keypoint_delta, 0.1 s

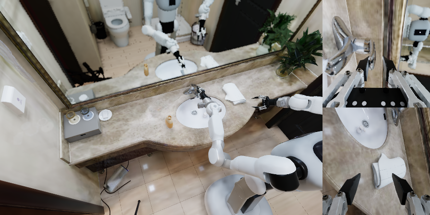R 730 1039 752, -50 71 50, -8 -61 79, 65. L 323 1079 935, -25 26 93, -6 -97 25, 29. Camera 1217, 1 83 56, 100 -1 0

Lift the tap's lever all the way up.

R500500500500503496500497503 L499493505501504499500496502
